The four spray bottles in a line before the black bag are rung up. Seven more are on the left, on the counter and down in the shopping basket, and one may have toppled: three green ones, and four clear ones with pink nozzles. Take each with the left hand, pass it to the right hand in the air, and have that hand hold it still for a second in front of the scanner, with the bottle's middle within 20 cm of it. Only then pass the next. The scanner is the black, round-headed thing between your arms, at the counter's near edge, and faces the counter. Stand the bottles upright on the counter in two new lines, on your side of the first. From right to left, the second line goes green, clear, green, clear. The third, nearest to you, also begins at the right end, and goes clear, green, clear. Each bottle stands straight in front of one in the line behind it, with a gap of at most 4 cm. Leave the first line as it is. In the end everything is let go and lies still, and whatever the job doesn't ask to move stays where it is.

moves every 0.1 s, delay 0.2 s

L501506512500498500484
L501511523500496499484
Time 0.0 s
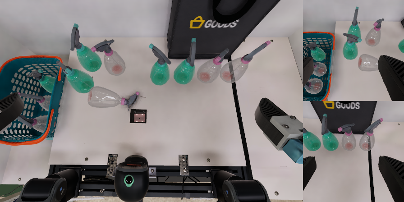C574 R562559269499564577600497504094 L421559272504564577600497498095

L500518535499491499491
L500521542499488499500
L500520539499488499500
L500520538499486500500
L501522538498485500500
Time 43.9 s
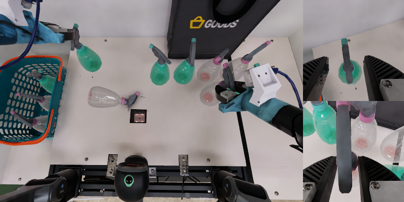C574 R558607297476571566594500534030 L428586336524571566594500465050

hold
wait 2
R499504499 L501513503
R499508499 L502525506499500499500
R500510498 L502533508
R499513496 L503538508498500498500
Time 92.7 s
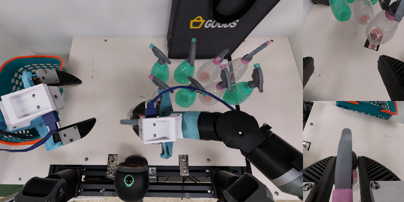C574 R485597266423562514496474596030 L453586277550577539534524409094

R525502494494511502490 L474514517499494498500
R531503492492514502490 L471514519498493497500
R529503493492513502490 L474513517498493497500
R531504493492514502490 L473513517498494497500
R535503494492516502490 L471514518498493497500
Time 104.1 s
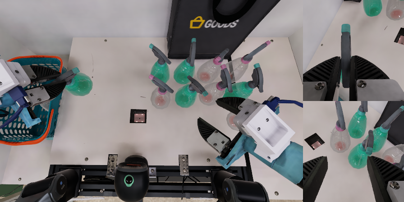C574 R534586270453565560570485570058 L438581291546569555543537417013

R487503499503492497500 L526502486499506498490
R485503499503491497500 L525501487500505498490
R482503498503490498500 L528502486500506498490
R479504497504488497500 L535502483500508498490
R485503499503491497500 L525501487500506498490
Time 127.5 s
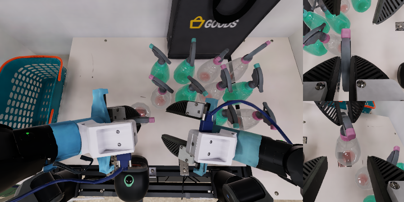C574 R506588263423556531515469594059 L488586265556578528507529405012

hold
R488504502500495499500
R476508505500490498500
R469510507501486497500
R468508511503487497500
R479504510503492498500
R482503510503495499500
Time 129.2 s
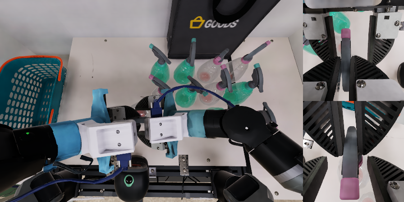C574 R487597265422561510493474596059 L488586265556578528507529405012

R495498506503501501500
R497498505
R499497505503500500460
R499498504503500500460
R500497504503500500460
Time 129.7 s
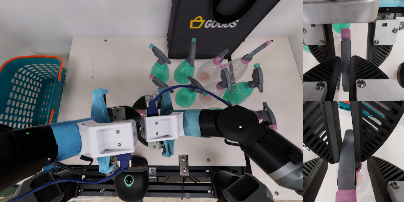C574 R485597266421561511493474596052 L488586265556578528507529405012

R500498502502500500470
R500498502502500500470
R500498501502500500470
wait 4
L501499500501500499533
L501499500500500499533
L500500500500500499525
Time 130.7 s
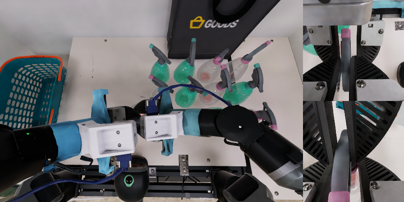C574 R485597267421561513494473596030 L488586264556578528506529405016

L500500499500500500506
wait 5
L494495497
L489488495
L486477488500501501500
L485467481500503502500
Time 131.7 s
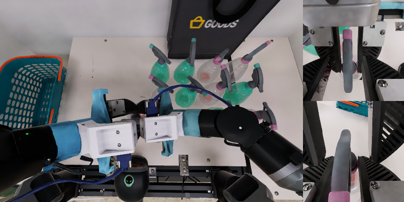C574 R485596267421560513493471596030 L488586264557577528507530405044

L488474485
L477482492500499500500
L467488499500495498500
L466490501501494497500
L466499505501493496500
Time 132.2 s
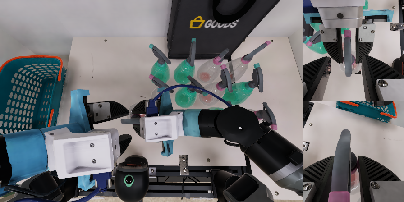C574 R485596267421560513494472596030 L482576261557577529507530405044

L466508510501491495500
L475510508500494496500
L480508507501495496500
L482505507502495496500
L488503505502496497500
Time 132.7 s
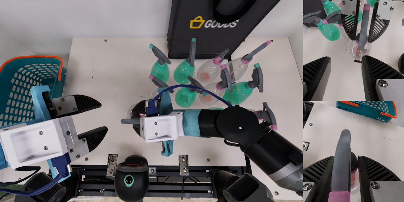C574 R485596267421560513494472596030 L468576265557573537521531407044

L495501502
R505499500499505500490
R510498499498510499490 L501498499
R517499498496516499490 L501499498
R522502495494519498490 L501499498
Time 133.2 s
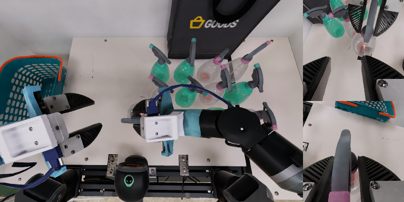C574 R486595267421560515497471596030 L464578267557571541527531409044

R525505494493521498490
R525507495492521499490
R526509497493521499490
R526509498493520500490
R525509498494519500490
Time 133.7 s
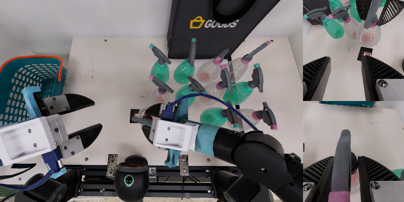C574 R494594265428563531522478595030 L465577266558570541526532409044

R525509498494519501490
R525509500495519501490
R525509503496519501490
R524508505497518502490
R524508506497518502490
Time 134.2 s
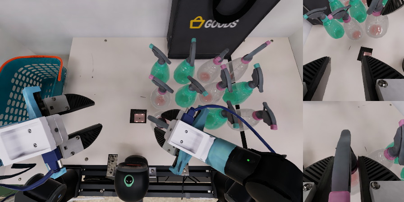C574 R504596264438565544547486587030 L465577266558570541526532409044

R523508507498518502490
R523508507498518502490
R525510507497519502490
R526511506497519502490
R526512506498519502490
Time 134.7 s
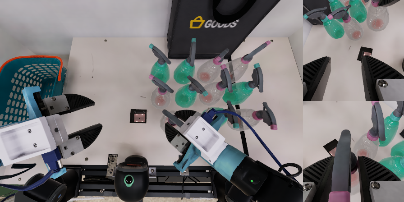C574 R513597267448564557568491573030 L465577266558570541526532409044

R526512506498519501490
R527513507498520501490
R527515506498520501490
R521513504499515500490
R519512503500514499490
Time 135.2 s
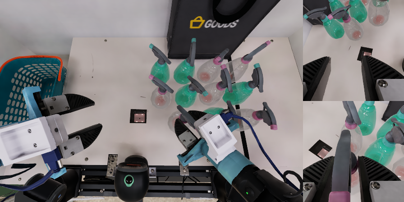C574 R522600269461564567585497552030 L465577266558570541526532409044

R517511503500512498490
R517511503500512498490
R516510504500511498490
R513508503501507497490
R512508503501506497490
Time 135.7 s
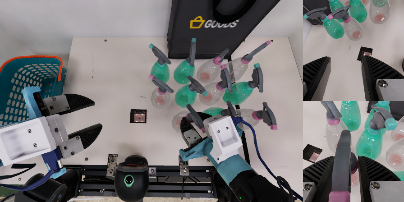C574 R527602269471563572593502536030 L465577266558570541526532409044

R513510502501507496490
R514510502501508496490
R514510503501508496490
R511508503501506495490
R508507503501503495490
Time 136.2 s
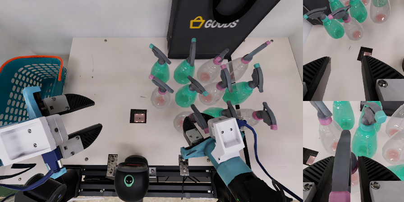C574 R530603269476562574596505528030 L465577266558570541526532409044

R507506503501501495490
R506506502501501494490
R506506502501500494490
R506505502501500495490
R505504502501500496490
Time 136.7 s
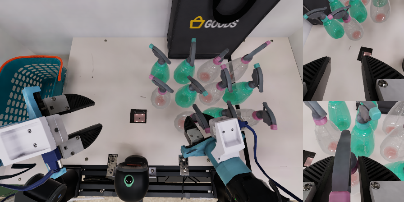C574 R531604269478563575597505524030 L465577266558570541526532409044

R504503502500500497490
R503502501
hold
hold
hold
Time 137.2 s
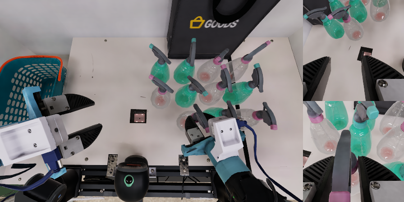C574 R532605270480563575597501524030 L465577266558570541526532409044

R500504500
R499507500
R498509500
R497508501
R496505501
R496504500
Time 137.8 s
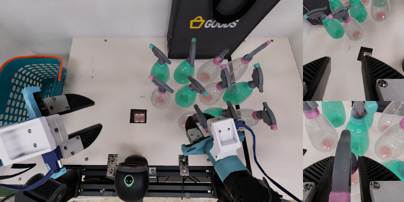C574 R533608270483564575597499524030 L465577266558570541526532409044

R496502500
R496500500
R495499500501500502520
R496499500500500502520
R496499500500500502517
